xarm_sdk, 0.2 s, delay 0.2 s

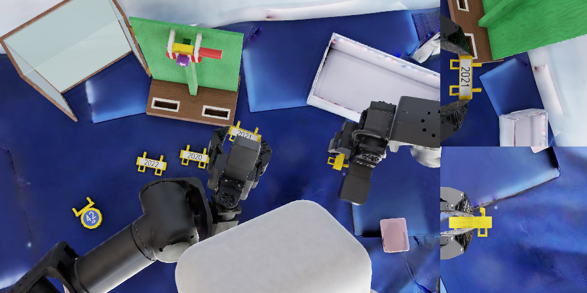R 294 -261 63, 1 1 -100, 45 89 1, 17. L 358 -51 121, 69 -32 -64, -47 -88 -6, 68. Camera 151 33 1132, 18 -3 -98, -15 -99 0
right.set_servo_cartesian([293.8, -261.4, 62.6, 179.3, 0.0, 153.4])
right.set_gripper_position(160)
left.set_servo_cartesian([358.1, -51.2, 120.7, -174.4, -49.7, -32.4])
left.set_gripper_position(621)

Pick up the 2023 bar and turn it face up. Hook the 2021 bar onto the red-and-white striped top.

right.set_servo_cartesian([295.9, -261.4, 64.8, 179.3, 0.1, 153.4])
right.set_gripper_position(52)
left.set_servo_cartesian([391.8, 10.7, 188.6, -161.7, -80.4, -40.0])
left.set_gripper_position(516)
